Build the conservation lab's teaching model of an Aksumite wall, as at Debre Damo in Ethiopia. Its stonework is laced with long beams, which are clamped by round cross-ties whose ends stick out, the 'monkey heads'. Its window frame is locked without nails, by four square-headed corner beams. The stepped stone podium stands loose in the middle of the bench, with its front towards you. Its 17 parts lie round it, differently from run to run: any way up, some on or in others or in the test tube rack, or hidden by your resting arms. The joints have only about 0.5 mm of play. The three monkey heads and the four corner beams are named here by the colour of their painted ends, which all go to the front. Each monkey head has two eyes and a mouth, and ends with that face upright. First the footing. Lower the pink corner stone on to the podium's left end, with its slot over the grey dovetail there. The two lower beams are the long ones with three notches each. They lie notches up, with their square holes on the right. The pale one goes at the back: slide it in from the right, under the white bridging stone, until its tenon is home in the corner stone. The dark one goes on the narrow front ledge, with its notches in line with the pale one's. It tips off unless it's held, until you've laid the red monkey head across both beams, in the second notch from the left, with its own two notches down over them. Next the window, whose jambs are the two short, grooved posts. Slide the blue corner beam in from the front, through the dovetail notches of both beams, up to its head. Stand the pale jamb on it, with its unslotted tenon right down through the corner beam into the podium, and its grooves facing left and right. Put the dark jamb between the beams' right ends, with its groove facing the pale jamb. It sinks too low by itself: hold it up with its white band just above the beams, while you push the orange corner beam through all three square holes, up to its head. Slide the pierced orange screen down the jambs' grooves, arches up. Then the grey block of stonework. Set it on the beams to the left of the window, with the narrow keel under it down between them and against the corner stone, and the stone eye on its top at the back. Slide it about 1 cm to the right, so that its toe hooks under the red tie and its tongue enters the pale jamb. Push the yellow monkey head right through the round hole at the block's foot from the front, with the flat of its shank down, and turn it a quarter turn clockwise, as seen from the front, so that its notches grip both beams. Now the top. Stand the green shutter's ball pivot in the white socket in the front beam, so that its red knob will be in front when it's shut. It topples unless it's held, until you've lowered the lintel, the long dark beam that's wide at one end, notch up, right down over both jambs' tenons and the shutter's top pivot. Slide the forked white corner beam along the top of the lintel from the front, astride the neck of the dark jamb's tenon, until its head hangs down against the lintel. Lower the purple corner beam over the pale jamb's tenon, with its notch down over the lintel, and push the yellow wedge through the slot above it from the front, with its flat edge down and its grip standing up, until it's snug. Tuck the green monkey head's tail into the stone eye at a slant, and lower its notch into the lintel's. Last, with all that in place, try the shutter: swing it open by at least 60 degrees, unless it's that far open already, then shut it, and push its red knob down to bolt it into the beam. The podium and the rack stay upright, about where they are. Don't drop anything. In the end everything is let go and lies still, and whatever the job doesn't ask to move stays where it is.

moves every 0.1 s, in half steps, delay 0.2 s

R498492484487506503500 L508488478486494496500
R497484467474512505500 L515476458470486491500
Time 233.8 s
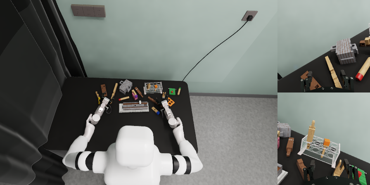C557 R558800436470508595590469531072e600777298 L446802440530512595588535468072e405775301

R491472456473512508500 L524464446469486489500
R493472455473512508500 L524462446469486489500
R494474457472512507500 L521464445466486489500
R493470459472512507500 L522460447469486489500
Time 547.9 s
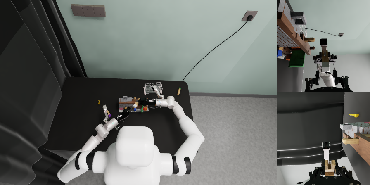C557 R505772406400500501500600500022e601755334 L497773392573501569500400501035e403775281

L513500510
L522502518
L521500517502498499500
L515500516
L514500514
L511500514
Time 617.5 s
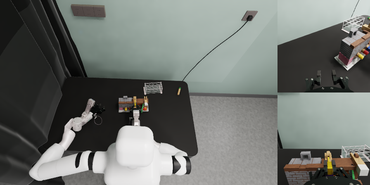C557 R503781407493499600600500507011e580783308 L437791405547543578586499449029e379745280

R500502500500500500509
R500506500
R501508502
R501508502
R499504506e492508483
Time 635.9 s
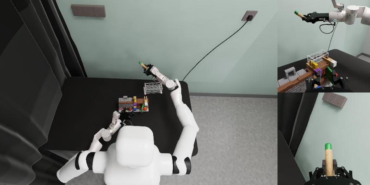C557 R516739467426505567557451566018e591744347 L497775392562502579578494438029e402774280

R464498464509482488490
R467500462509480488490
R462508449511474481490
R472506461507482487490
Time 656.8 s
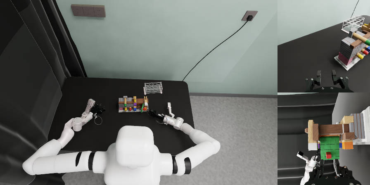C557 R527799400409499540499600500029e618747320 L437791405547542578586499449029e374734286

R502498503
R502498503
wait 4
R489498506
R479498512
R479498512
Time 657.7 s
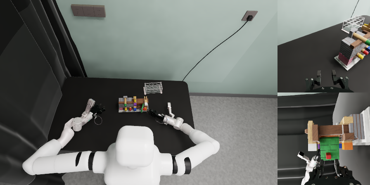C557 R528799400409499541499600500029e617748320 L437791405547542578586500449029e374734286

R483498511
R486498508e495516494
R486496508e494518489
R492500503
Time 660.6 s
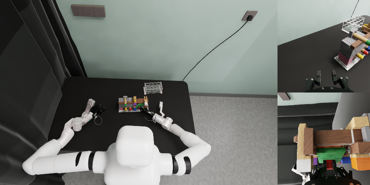C557 R509799409415500553500600500014e609761318 L437791405547542578586499449029e374734286

R489498509500504500500
R489498506
R491496505e488516491
R491496507e485520491
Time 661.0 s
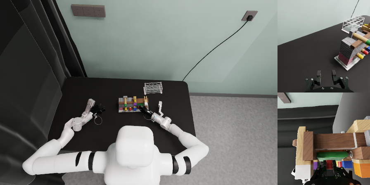C557 R508799411417500556500600500014e607764317 L437791405547542578586499449029e374734286

R494496505
R494498499
R496498498
R496498498
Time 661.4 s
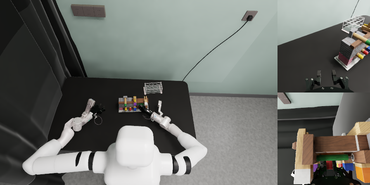C557 R507799412417500556500600500014e606766316 L437791405547542578586499449029e374734286

R496498498
R496498498
R496498498
R496498498
hold
R497504500501500502506
R499508498
R499512498
R499516498
R499518498
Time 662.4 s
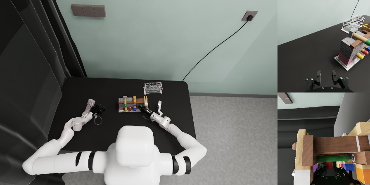C557 R507799412417498556499600501014e605767316 L437791405547542578586499449029e374734286

R499518498e491514489
R499516498e490514487
R500516497
R500510497
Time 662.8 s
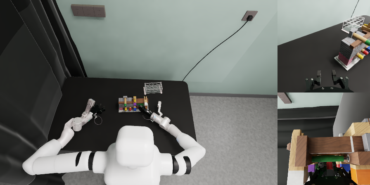C557 R507801412417499556499600501014e604768316 L437791405547542578586499449029e374734286

R499506498
R499506498
R499506498
R499506498
R500504497
R500504497
R499504498
R499504498
R499504498
R499504498
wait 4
R499502498499500498514
R499502498499500498510
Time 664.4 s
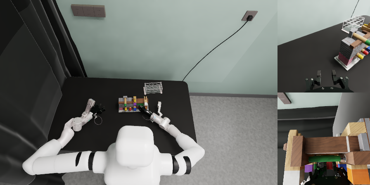C557 R507802412417499556499600501014e603769315 L437791405547542578586499449029e374734286

R502498499500502500506
R504498502
R504498502
R504498505
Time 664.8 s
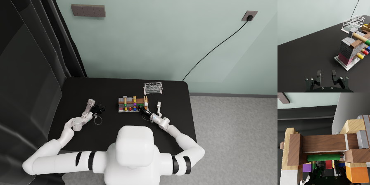C557 R506803411417500556500600500024e603769315 L437791405547542578586499449029e374734286

R516498495
R527498486
R534500478
R533500477
R536496474
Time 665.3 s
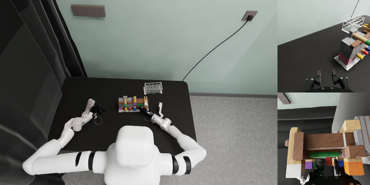C557 R510803409417500556500600500024e606767312 L437791405547542578586499449029e374734286

R535492477
R531494478
R517496486e508500481
R514496489e505502483
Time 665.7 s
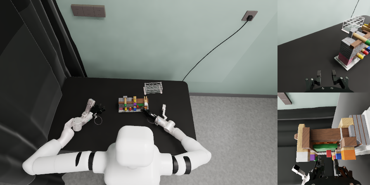C557 R517802405418500557500600500024e611765309 L437791405547542578586499449029e374734286

R514494489
R514496489
R513496490
R511496491
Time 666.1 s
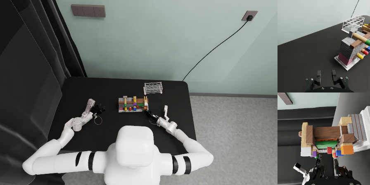C557 R520801402418500557500600500024e613764305 L437791405547542578586499449029e374734286

R511496491
R513496490
R509496493
R503498498
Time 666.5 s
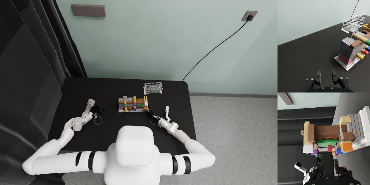C557 R522800401418500557500600500024e615763304 L437791405547542578586499449029e374734286

hold
hold
hold
hold
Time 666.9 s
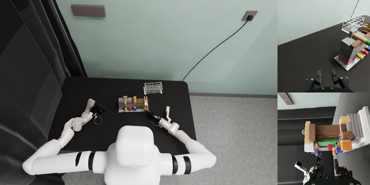C557 R523800400418500557500600500024e615762304 L437791405547542578586499449029e374734286

hold
hold
hold
hold
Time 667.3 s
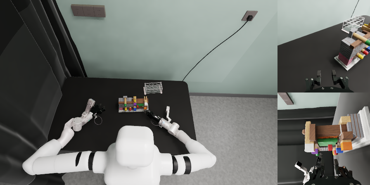C557 R523800400418500557500600500024e615762304 L437791405547542578586499449029e374734286

hold
hold
hold
hold
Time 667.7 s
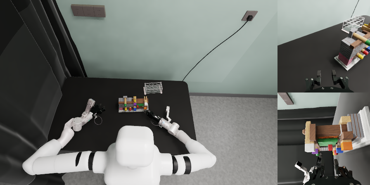C557 R523800400418500557500600500024e615762304 L437791405547542578586499449029e374734286

hold
hold
hold
hold
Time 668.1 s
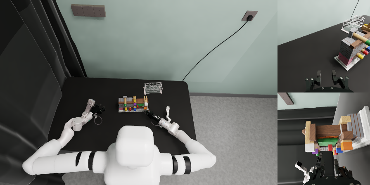C557 R523800400418500557500600500024e615762304 L437791405547542578586499449029e374734286

done
